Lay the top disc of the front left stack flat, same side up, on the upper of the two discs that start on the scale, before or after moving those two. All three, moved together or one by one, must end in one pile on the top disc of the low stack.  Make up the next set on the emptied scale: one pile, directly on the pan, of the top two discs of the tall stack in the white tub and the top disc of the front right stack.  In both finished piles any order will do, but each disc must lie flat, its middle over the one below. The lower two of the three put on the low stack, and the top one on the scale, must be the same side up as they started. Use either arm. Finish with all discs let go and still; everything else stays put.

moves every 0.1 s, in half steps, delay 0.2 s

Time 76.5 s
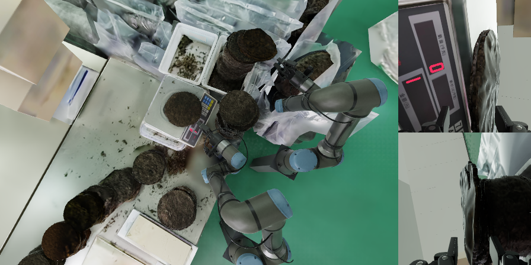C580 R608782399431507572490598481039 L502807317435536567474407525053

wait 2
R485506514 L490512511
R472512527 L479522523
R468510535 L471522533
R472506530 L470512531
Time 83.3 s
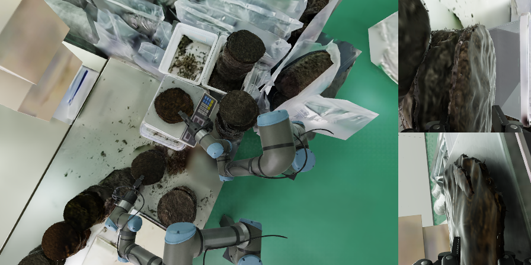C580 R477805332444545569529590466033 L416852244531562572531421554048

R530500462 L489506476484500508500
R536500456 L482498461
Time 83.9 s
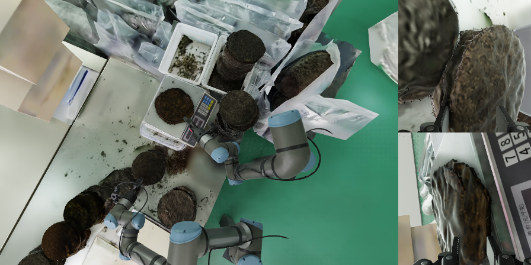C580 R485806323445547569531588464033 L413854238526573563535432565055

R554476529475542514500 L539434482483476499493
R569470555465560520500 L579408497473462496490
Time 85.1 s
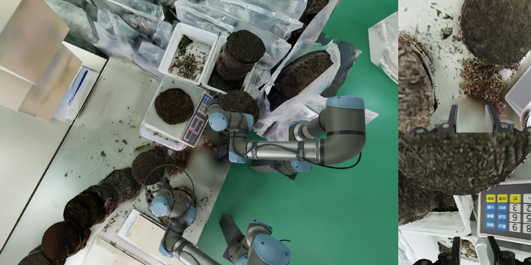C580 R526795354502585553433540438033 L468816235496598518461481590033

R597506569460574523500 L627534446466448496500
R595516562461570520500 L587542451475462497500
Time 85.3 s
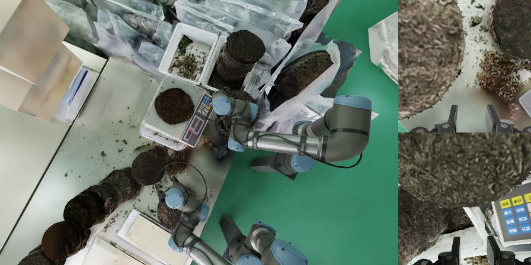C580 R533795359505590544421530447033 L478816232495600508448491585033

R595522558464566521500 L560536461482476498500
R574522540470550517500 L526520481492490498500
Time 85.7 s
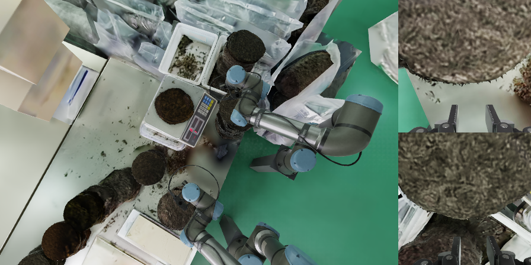C580 R552798371505599515401507486033 L494823224498600492430504571033

R512506507497508502500
hold
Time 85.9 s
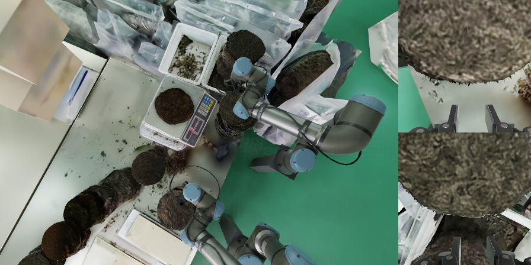C580 R554799372504599511401505491033 L494823224498600491430504571033

hold
hold
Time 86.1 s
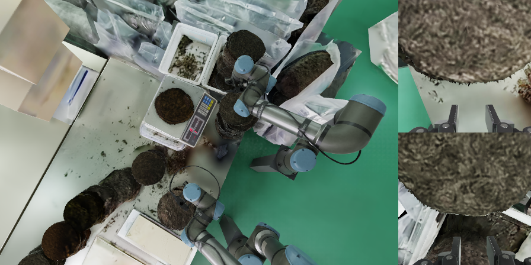C580 R555800373504599510400505494033 L494823224498600491430504571033

hold
R501512490 L493510493
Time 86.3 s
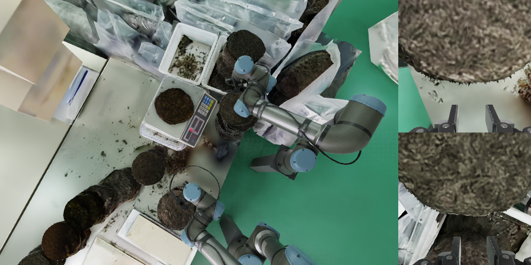C580 R555800373504599510400505494033 L494823224498600491430505571033

R501524480 L486520485
R503524472 L481520481
R503514472 L481512481
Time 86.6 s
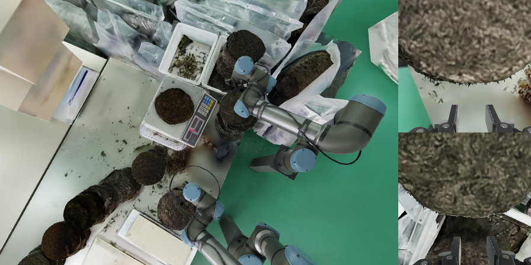C580 R555801372504599510400504494033 L494824223498600491430505571033

R503506467 L481504481
R502504466 L480502480
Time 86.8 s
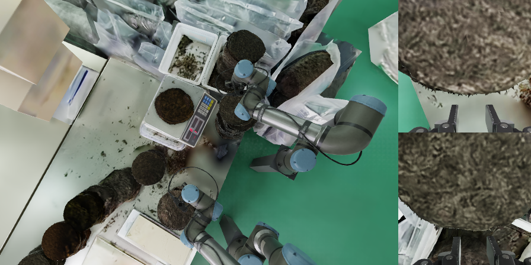C580 R556803369504599510400505494033 L492826222498600491430505571033

R501504461 L478498476
R502504458 L475496476
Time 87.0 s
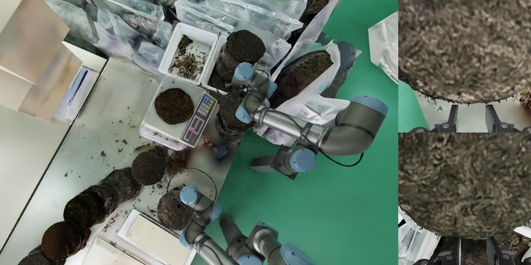C580 R556804366504599510400505494033 L490826220498600491430505571033

R504504455 L474496474
R504502455 L477496475
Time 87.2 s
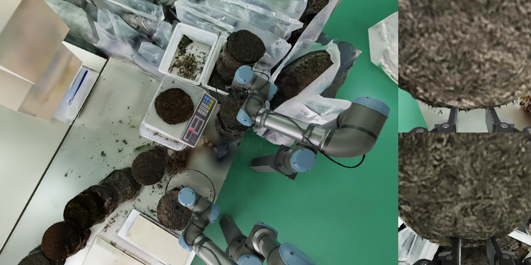C580 R556804363504599511400505494033 L488826218498600491430505571033

R503502457 L485496484
R503504460 L493498493
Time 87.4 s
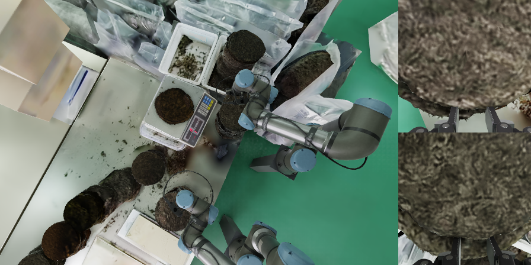C580 R556804358504599511400504494033 L486825216498600491430505571033

R503504475
R502502489
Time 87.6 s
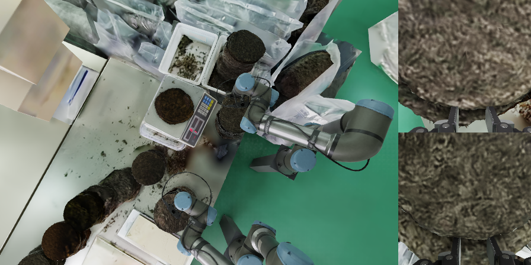C580 R556804354504599511400504494033 L485825214498600491430505571033

hold
hold
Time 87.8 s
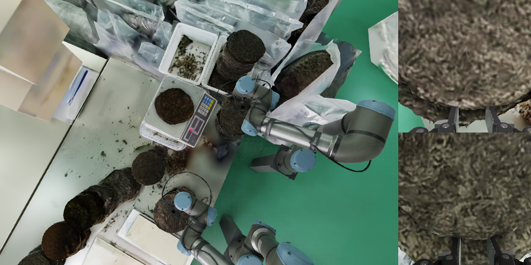C580 R557805352504599511400504494033 L485825214498600491430505571033

R499484503 L501484502
R500468507 L505466504503502501500
R501452483510488489500 L488448489516512499500
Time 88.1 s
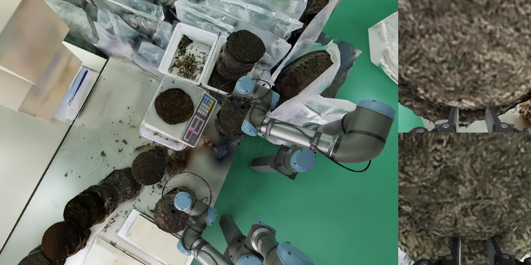C580 R557805352504599511400504494033 L485825214498600491430505571033

R503452457519480481500 L467442471529522498500
R503458417533464467500 L440446444547536496500
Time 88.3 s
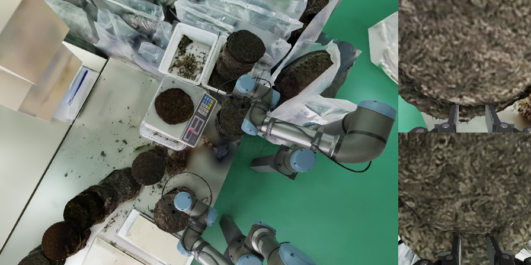C580 R557800352505599512400506492033 L485820214498600494431503573033

R507468400541458460500 L428450432556544495500
R506478384546452454500 L421462425563550495500
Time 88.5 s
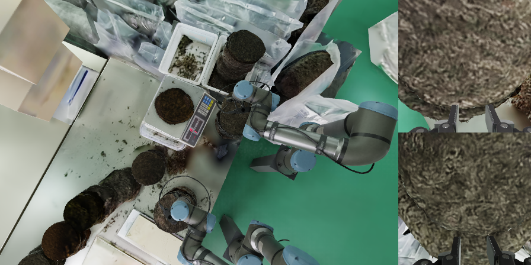C580 R557797348511598519402514486033 L481816211499600504437496577033

R507484386546452454500 L421466425564552497500
R507494389546452454500 L422474427566552495500
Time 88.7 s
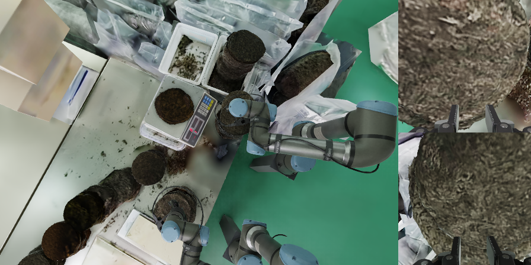C580 R558794338520592534408530475033 L474812205502598522448482584033

R506498391546452454500 L423478428566550495500
R505506397547452455500 L427486431566550495500
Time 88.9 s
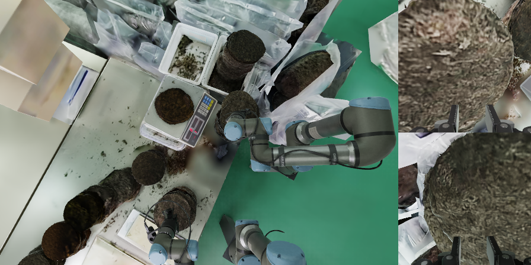C580 R559793327527582550418547467033 L467809198509591541462465586033

R504510400546452454500 L429492431566550495500
R506518410548452452500 L435502437566550495500
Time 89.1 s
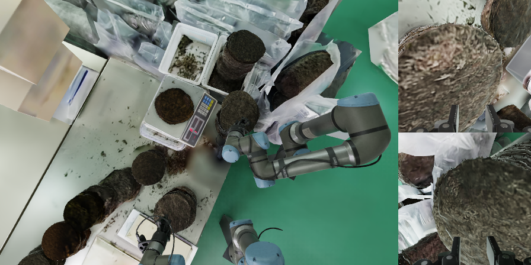C580 R559793315529566570435567464033 L458807190521577560478444580033

R505524416548452452500 L439508442566548495500
R505534430548452452500 L449522450566548495500
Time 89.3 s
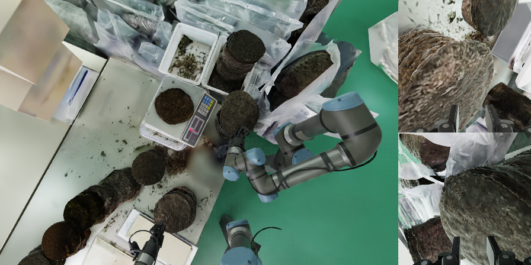C580 R560794308527554580448578465033 L454807185530567568487432572033

R503542438546452454500 L455530453566550495500
R503550460546456456500 L470544465562548496500
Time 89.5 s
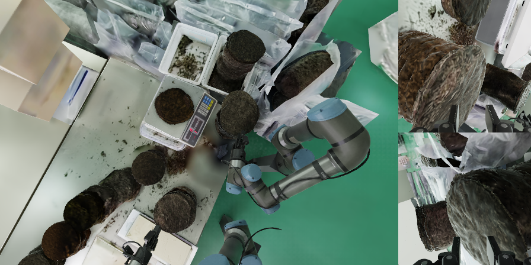C580 R560796301521537591466589471033 L448808180542551575496418557033

R503556475542458458500 L478550474559544495500
R503548493532468468500 L491546489543534496500
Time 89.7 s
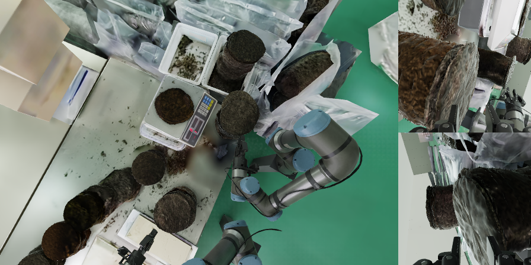C580 R561800296511521597483597481033 L444811176555534576502408539033

R502540499523476476500 L495540496531524497500
R499520503511490491500 L501520502513512499500
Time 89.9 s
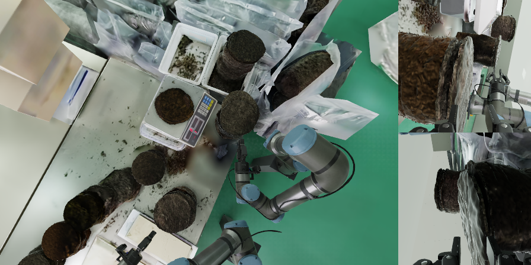C580 R561805294500507600497600493033 L443815173565520573505403522033

R500510500505496497500 L500510500506504498500
hold
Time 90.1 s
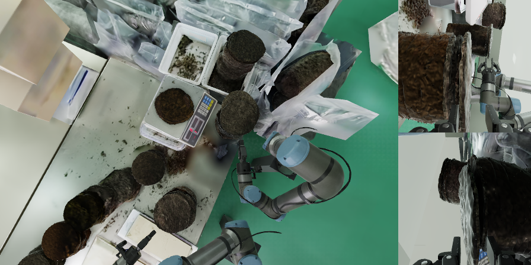C580 R561808294494501600504600499033 L442819173570513570506401513033

hold
hold
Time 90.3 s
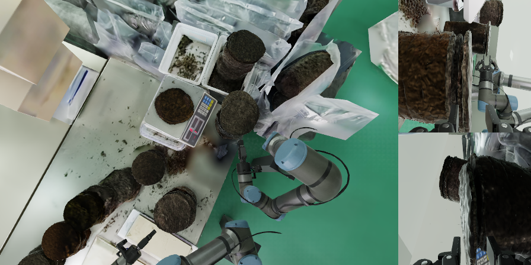C580 R561809294493500600504600500033 L442819173571512569505401512033

hold
R499504517 L513506513
R497508535 L525512524
R496506545 L532512532
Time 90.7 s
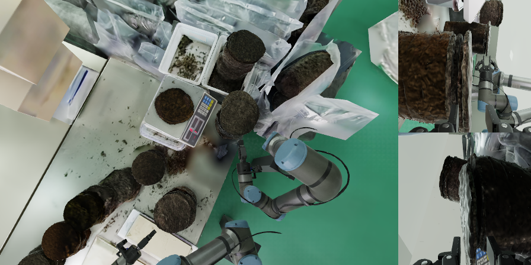C580 R561809295493500600504600500033 L443819173571512569505401512033

R496500541 L528506529
R498496534 L525502527
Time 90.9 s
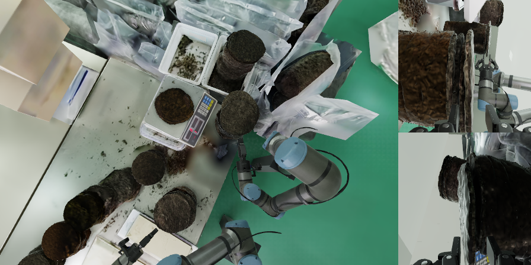C580 R561810298493500600504600500033 L445821176571512570505401512033

R499496532 L522502524
R500498519500500500488 L511500514501500502487
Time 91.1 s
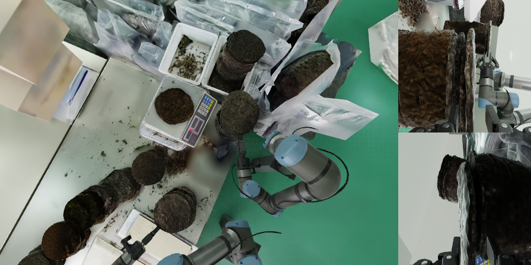C580 R560810302493500600504600500033 L448821179571512570505401512033

R498498508500500500488 L504500507501500502487
R498500501500500500488 L498498501501500502489
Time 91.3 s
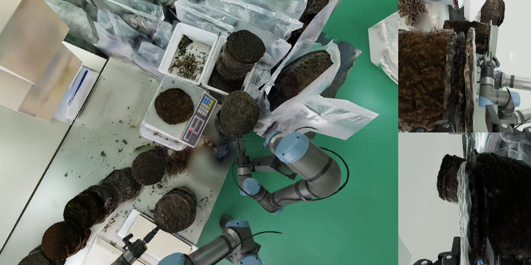C580 R560809304493500600504600500032 L450821180571512570505401512031

hold
hold
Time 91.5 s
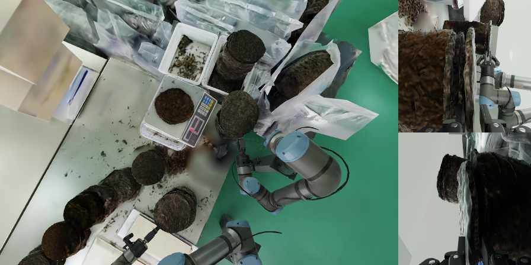C580 R560809305493500600504600500021 L450821180571512570505401511020

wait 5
R500500500500500500480 L500500500500500500480
R500498500500500500480 L500500500500500500480
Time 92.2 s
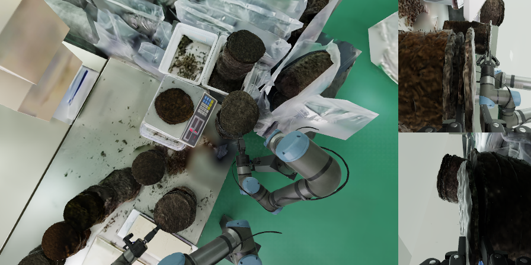C580 R560809305493500600504600500021 L450821180571512570506401511020

R500498500500500500480 L500498500500500500482
R500498500500500500490 L500498500500500500491
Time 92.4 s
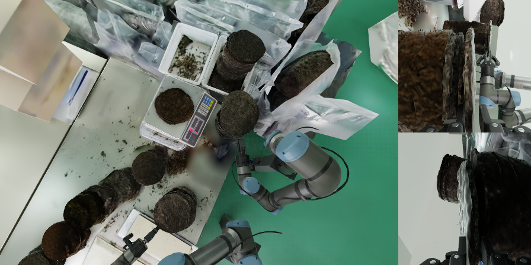C580 R560809305493500600504600500010 L450821180571512570506401511009

R500474500500500500490 L500478500500500500491
R500450500500500500490 L500460500500500500491
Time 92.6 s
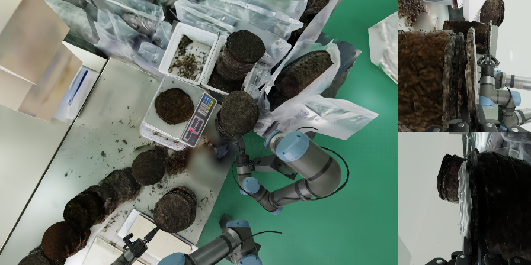C580 R560809305493500600504600500010 L450821180571512570506401511009

R500434500 L500448500
R500436500 L500452500
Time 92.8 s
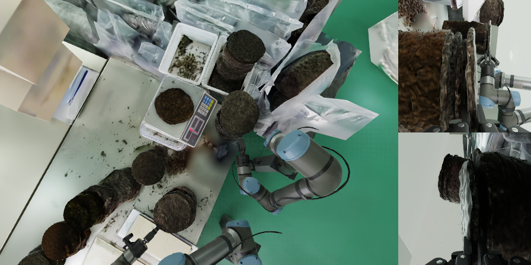C580 R560807305493500600505600500010 L450819180571512570506401511009

R500460500 L500470500
R500484500 L500488500
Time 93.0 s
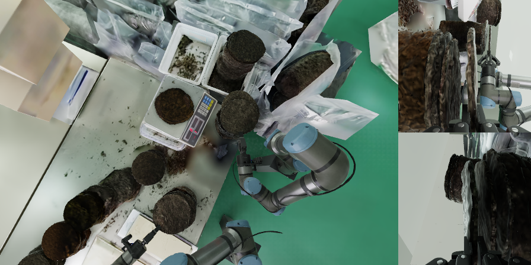C580 R560801305493500600505600500009 L450814180571512570506401511009

hold
hold
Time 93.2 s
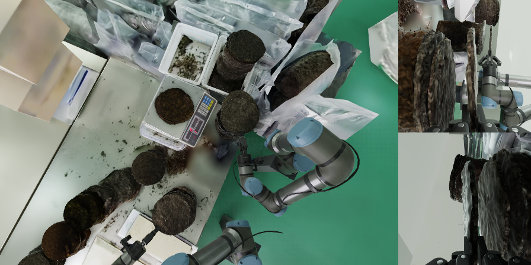C580 R560797305493500600504600500009 L450812180571512570506401511009

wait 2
R477494508497496499491 L487492520498498501491
R453488516497494499491 L477486541498496501491
R406478532489488498491 L451476582498490504491
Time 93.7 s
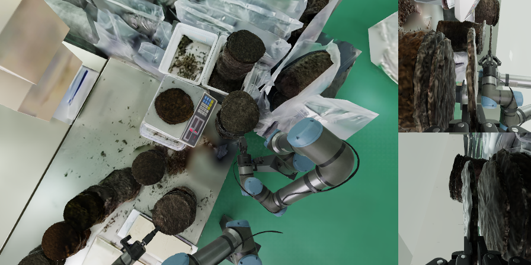C580 R560797305493500600504600500009 L450812181571512570506401511009

R381474541483484496491 L437474605498486504491
R357470547477482494491 L420486628498480504491
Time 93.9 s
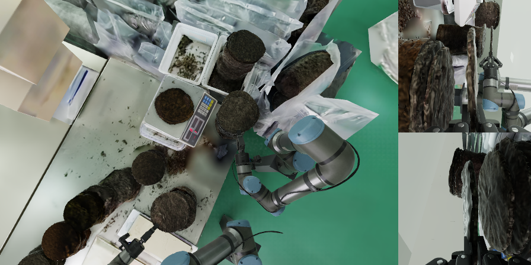C580 R552796307489502599505600498009 L446810187569513571507401512009

R353472545475482495491 L418500631497478502491
R366476539477484494491 L416524635496478505491
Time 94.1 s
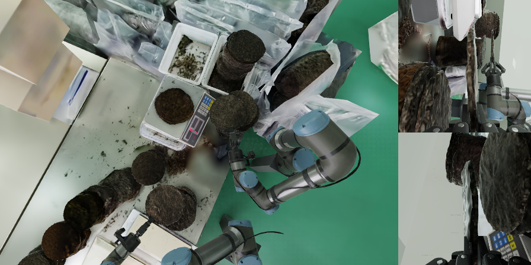C580 R543794311485508598506600493009 L440808196565515574508401513009

R384480534481484496491 L419538633495478508491
R408486526486484497491 L425566624495478510491
